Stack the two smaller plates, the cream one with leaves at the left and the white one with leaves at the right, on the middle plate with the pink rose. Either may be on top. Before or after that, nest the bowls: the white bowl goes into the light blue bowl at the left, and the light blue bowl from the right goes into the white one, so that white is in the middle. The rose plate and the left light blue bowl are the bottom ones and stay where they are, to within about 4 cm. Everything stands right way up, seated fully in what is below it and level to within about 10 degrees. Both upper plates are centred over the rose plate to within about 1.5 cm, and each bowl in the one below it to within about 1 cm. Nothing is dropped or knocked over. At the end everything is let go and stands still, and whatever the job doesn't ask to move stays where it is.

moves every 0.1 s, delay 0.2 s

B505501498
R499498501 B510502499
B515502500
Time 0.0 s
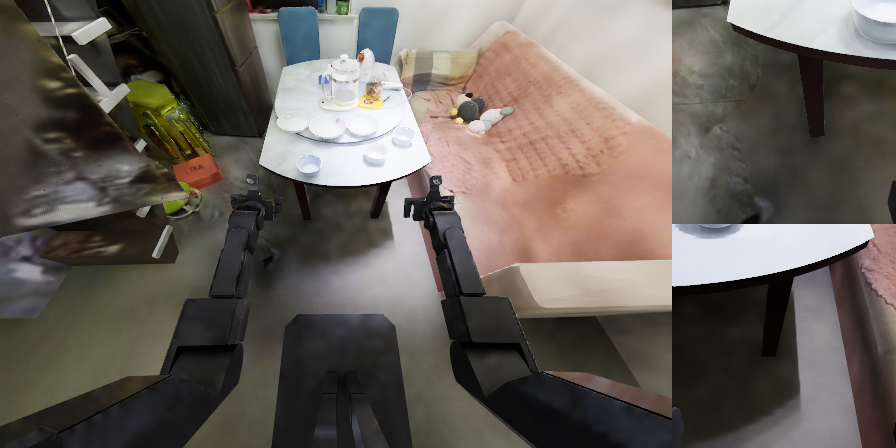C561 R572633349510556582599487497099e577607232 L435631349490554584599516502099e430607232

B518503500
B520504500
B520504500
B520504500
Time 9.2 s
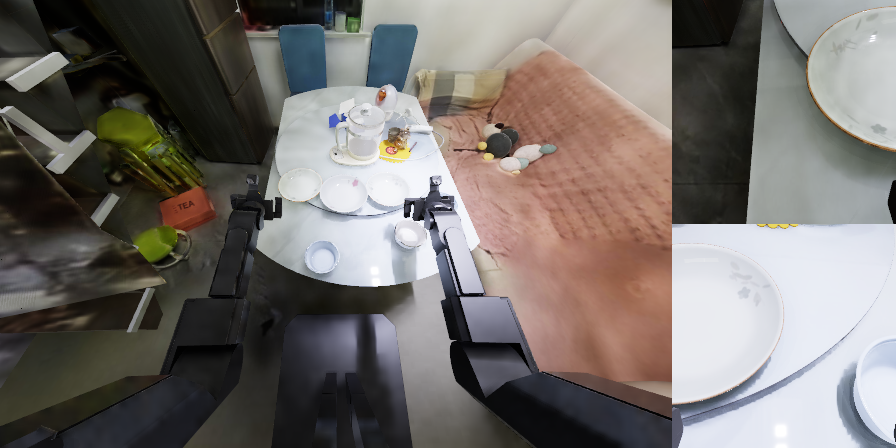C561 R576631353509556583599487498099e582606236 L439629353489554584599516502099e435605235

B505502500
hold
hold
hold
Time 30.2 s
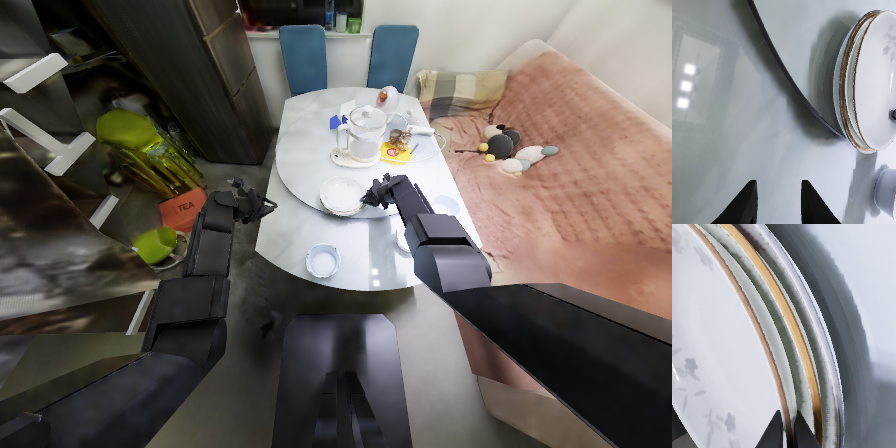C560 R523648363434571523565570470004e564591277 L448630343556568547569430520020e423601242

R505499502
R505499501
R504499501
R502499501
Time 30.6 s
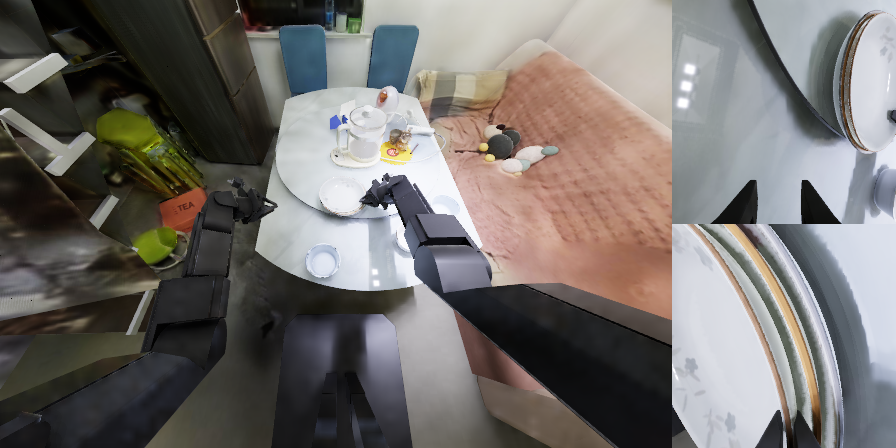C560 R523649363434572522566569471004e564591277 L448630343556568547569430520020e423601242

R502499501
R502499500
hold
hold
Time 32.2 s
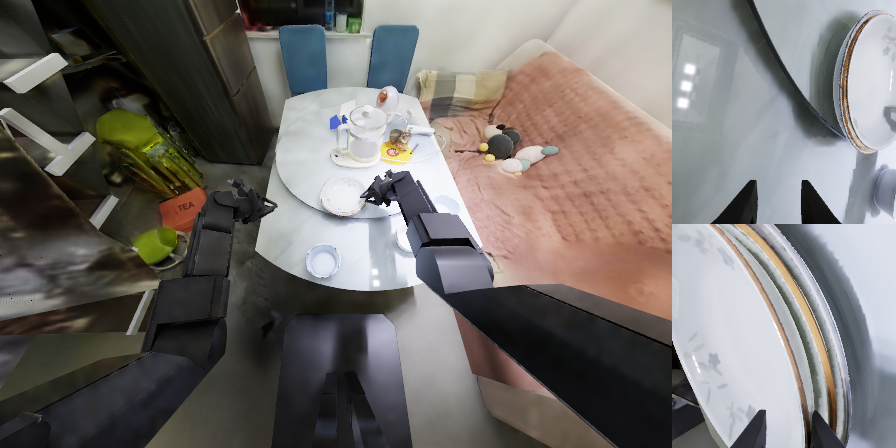C560 R525644363434572523565570471020e566592276 L448630343556568547569430520020e423601242

R533492483502500494500
R534500479501500492500
R533506474499499492500
R531506474500499491500e527505476
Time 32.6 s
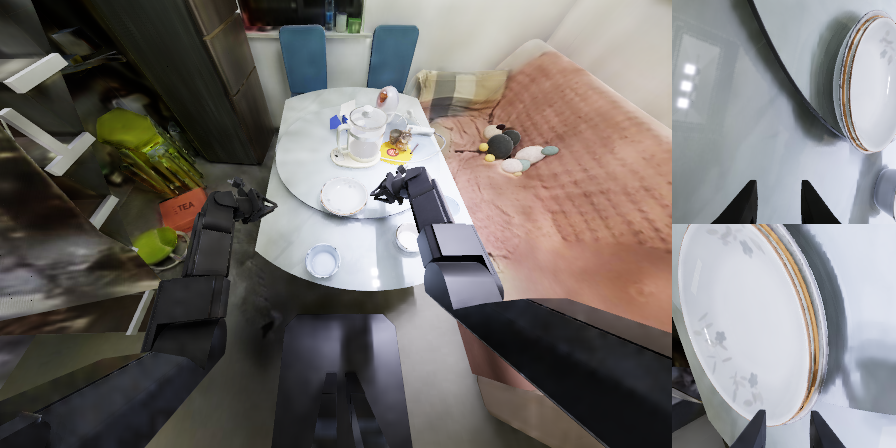C560 R534637358437573524568568473020e571596269 L448630343556568547569430520020e423601242

R531505476500499491500e530502478
R532505475500498491500
R531505475499499492500
R529505474499499492500
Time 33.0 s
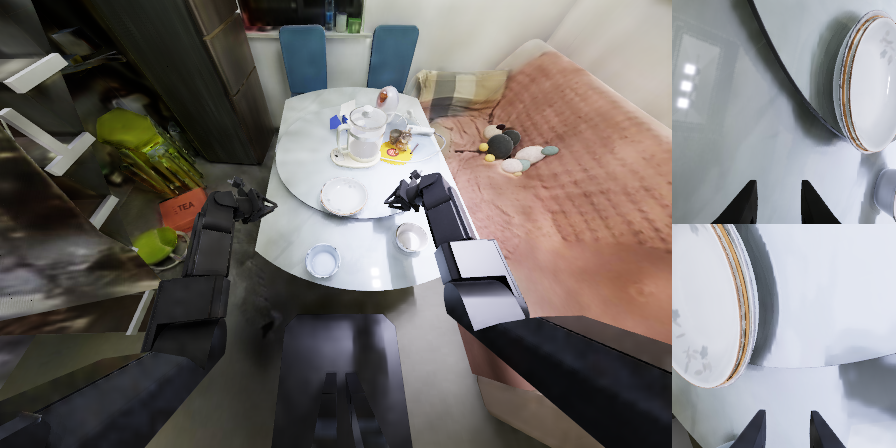C560 R544637351444579524575561475020e579597261 L448630343556568547569430520020e423601242

R531505474500499491500
R532505474499499491500e532493478
R532505474499500492500e535490479
R535505475500499490500
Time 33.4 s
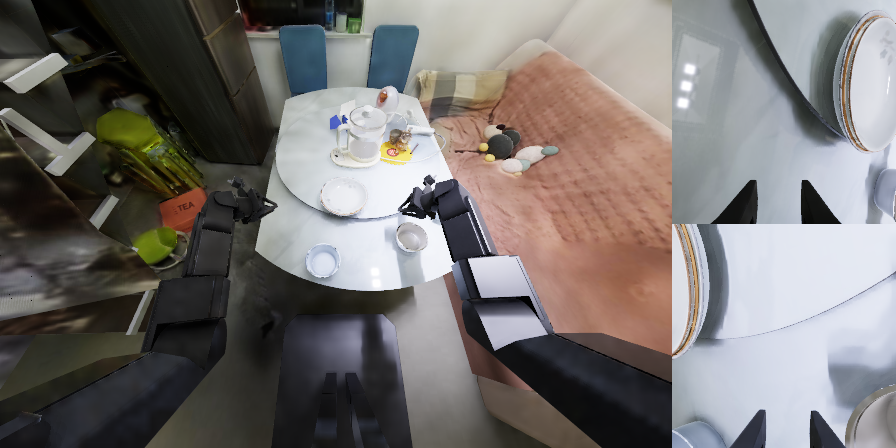C560 R556636341451584524581554477020e588598251 L448630343556568547569430520020e423601242

R531505474499499492500
R527505474499499493500
R532504475499499492500e529487478
R535503476499500491500e531483479
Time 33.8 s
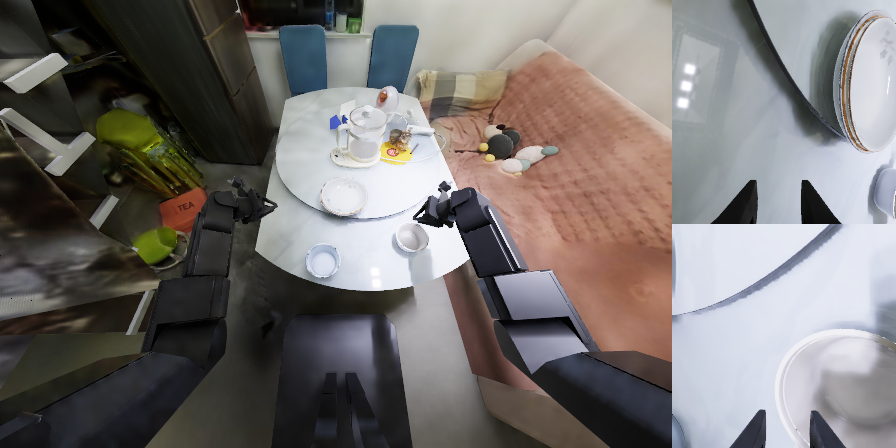C560 R568636333459588524587545480020e600594244 L448630343556568547569430520020e423601242

R526504483499499493500
R517507485499499495500
R514508484499500495500
R520508482499500494500
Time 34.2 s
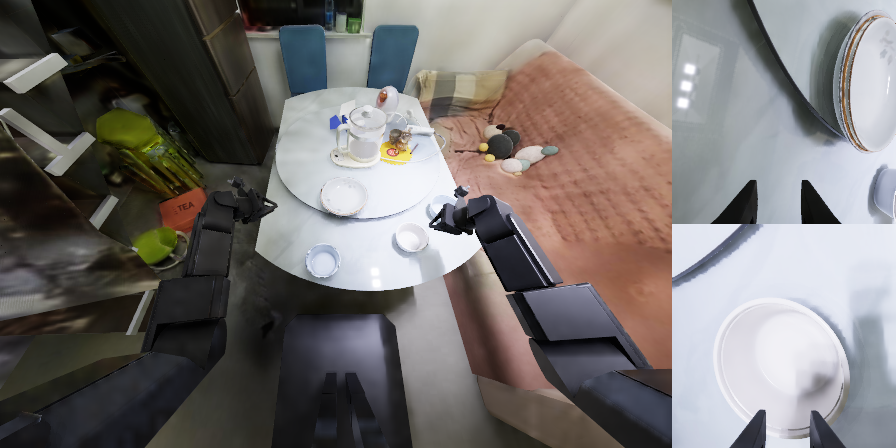C560 R578635326468591525591537481020e609590237 L448630343556568547569430520020e423601242

R518507487498501495500e517487492
R512510494499501496500e512490500
R507513497499499495500
R504515498498500496500
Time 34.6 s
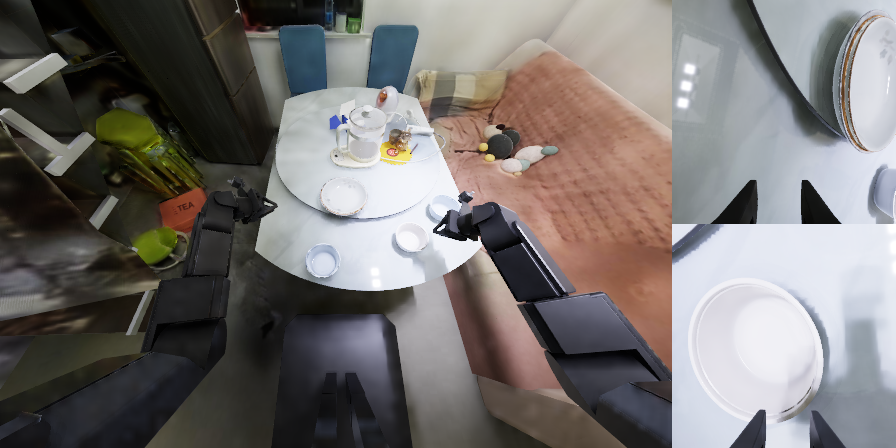C560 R582637322471592525592534482020e612588234 L448630343556568547569430520020e423601242

R504516498498501497500
R505518498498501497500
R505518498497501497500
R503518498497501497500
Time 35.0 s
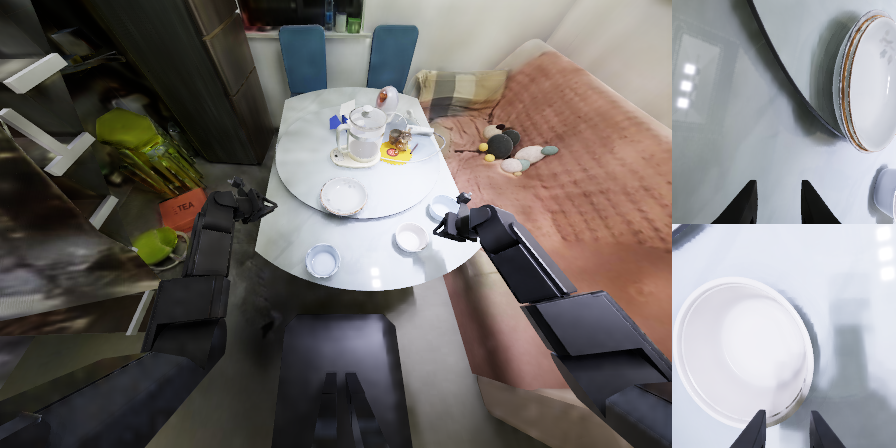C560 R582639322475593526594530484020e614586234 L448630343556568547569430520020e423601242

R503516499498502498500
R502511499
R503509499
R503509499
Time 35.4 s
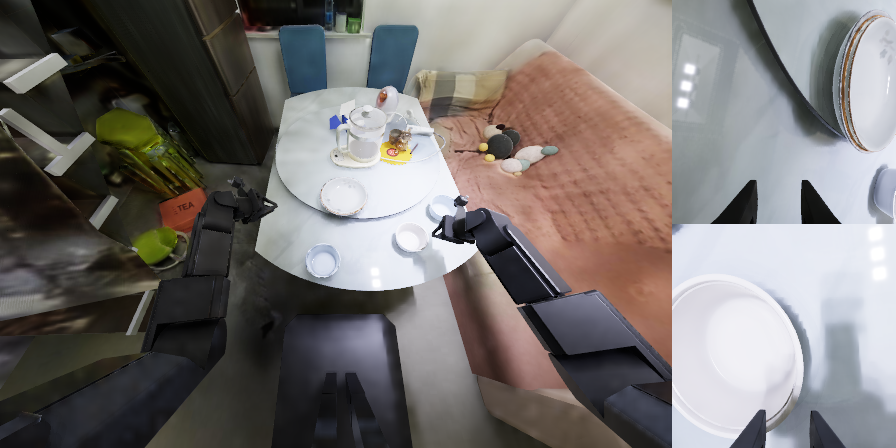C560 R583642321477594525595528484020e613587234 L448630343556568547569430520020e423601242

R503508499
R503508499
R503508499
R502506500
R502503501
hold
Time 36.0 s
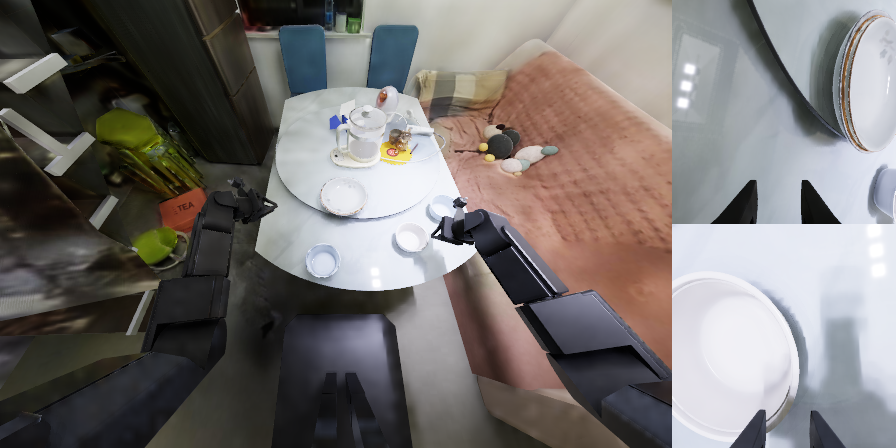C560 R583644321477594524595527483020e613587234 L448630343556568547569430520020e423601242

hold
hold
hold
hold
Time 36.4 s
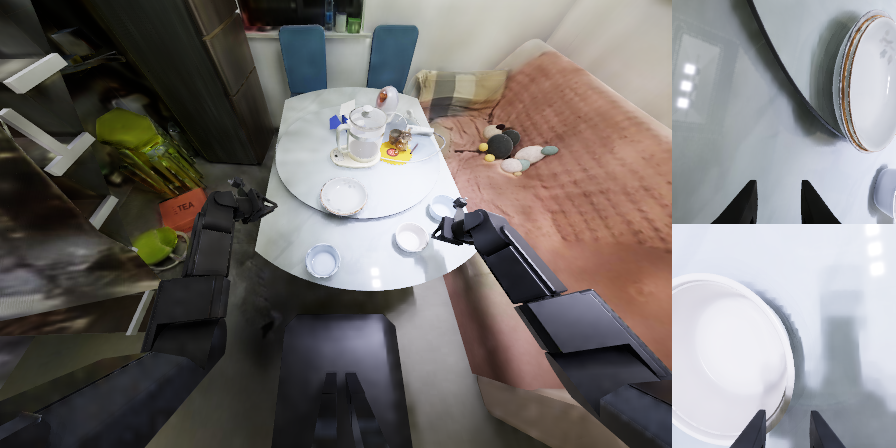C560 R583644321478594524595527482020e612587235 L448630343556568547569430520020e423601242

R498509502500500500512
R497516504500500500512
R496518502499500500507
R498515501
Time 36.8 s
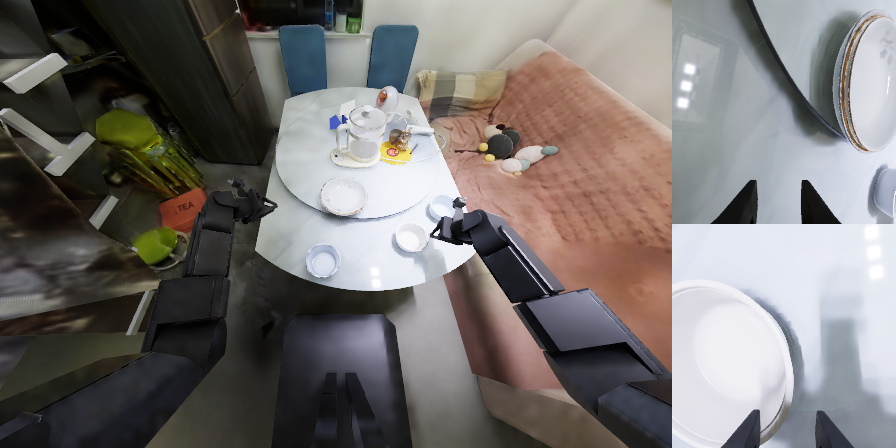C560 R583646322478594525595527483028e612588235 L448630343556568547569430520020e423601242

R500511501
R500509502
R499508501
R498508501
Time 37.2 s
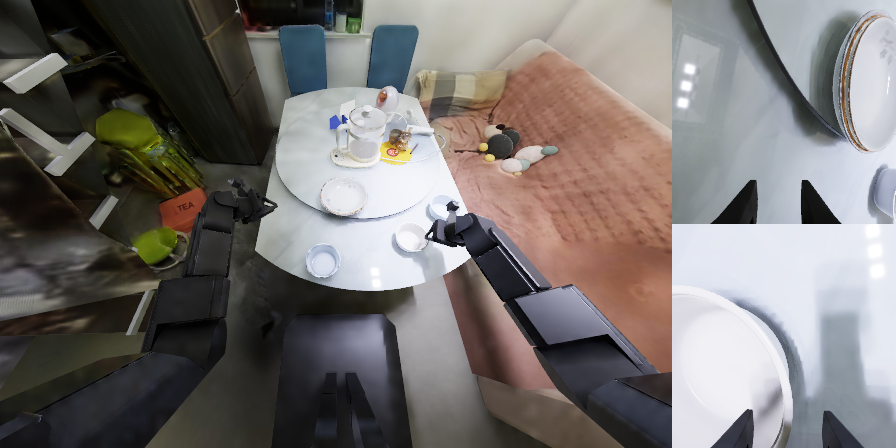C560 R582651323478594525595527483032e610589237 L448630343556568547569430520020e423601242

R499508501
R499508501
R499505501
R500503500
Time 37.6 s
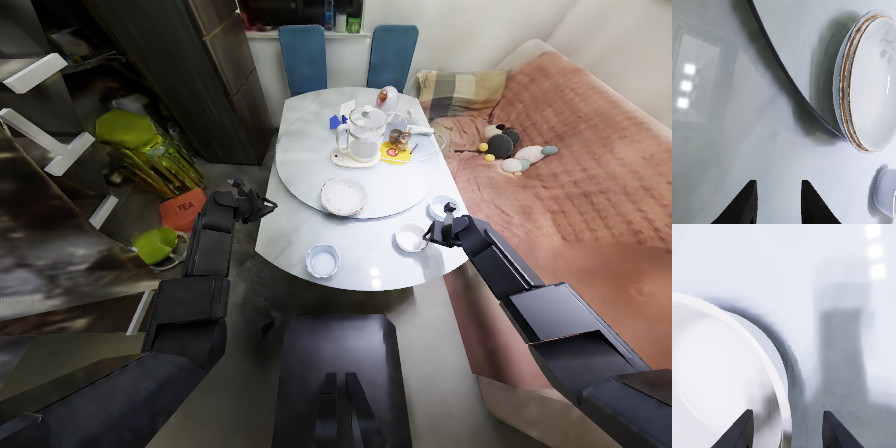C560 R582654324478594525595527483032e608590238 L448630343556568547569430520020e423601242

hold
hold
hold
R499500500500500500468
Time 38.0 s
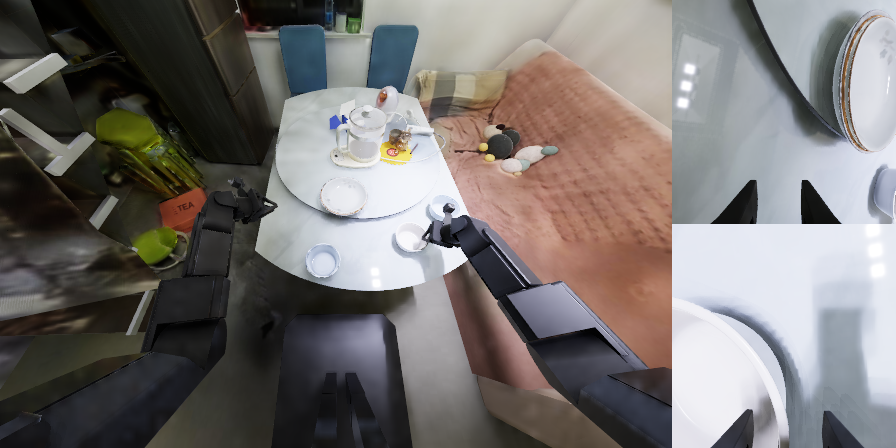C560 R582655324478595524595527482032e608590239 L448630343556568547569430520020e423601242

R498500500500500500468
R498500500500500500484
hold
R498489500
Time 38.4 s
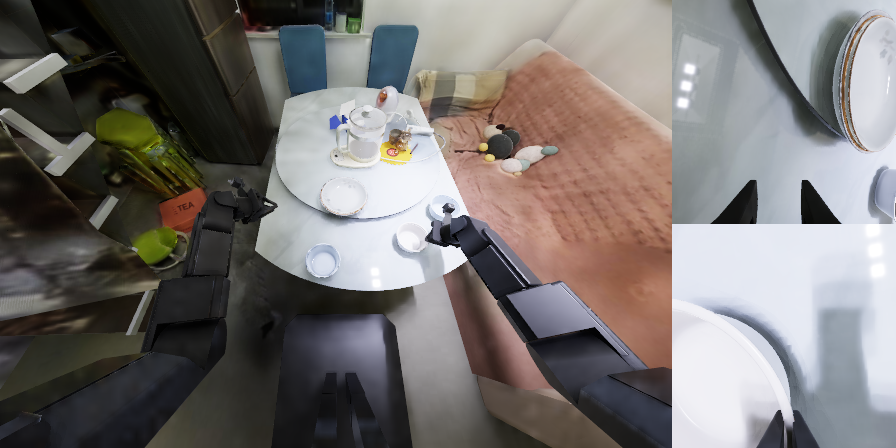C560 R582655324478595524595527482003e608590239 L448630343556568547569430520020e423601242

R498479500
R496469502
R497463502503498500498
R499463500503499499498
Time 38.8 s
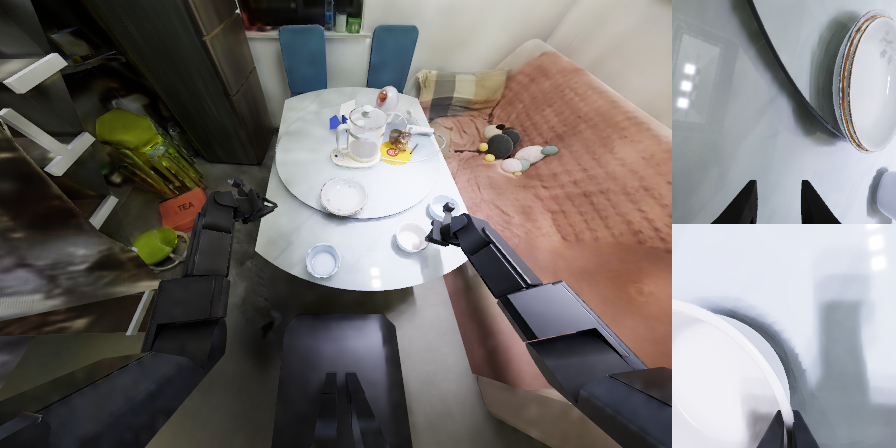C560 R580653323478595522594527481003e608590239 L448630343556568547569430520020e423601242

R499463499503500498498
R494464499503499499498
R492464498503499500498
R497476498
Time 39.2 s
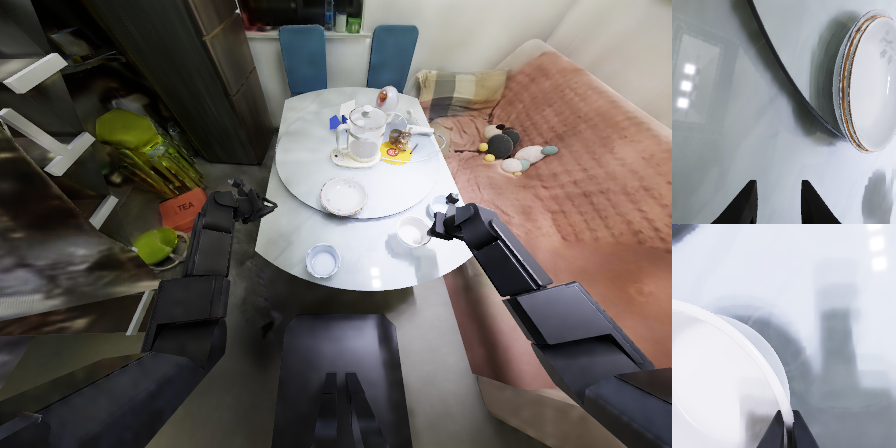C560 R577641323478595522595527481003e610589239 L448630343556568547569430520020e423601242

R501487500503499499498e509493499
R506495499e509493499
R505495498
R502494500
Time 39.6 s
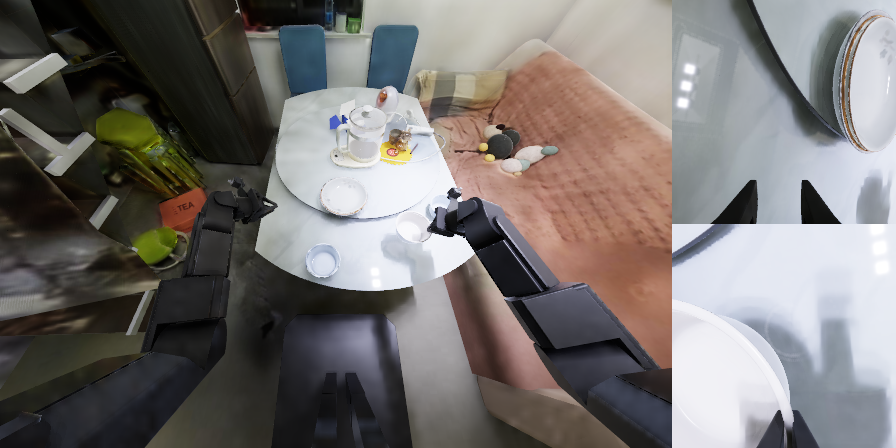C560 R575635323478595524594527482003e610589238 L448630343556568547569430520020e423601242

R501494500
R502495500
R502497499
hold
